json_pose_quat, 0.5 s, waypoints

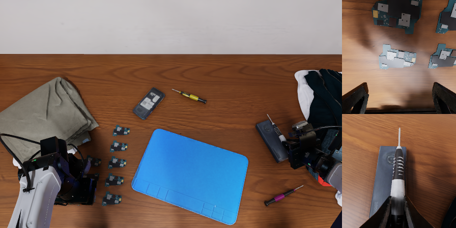R 343 -342 57, 69 28 -67, 38 -92 1, 15. L 163 303 62, -5 -2 -100, -1 -100 2, 74. Camera 23 35 837, 48 1 -88, 1 -100 0
{"right": {"position": [0.343, -0.342, 0.057], "rotation": [0.074, -0.897, -0.179, -0.397], "gripper": 0.015}, "left": {"position": [0.163, 0.303, 0.062], "rotation": [0.009, 1.000, -0.006, -0.027], "gripper": 0.074}}

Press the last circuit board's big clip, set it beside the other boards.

{"right": {"position": [0.335, -0.335, 0.041], "rotation": [0.082, -0.904, -0.173, -0.382], "gripper": 0.000}, "left": {"position": [0.173, 0.306, 0.090], "rotation": [0.003, 1.000, -0.006, -0.009]}}
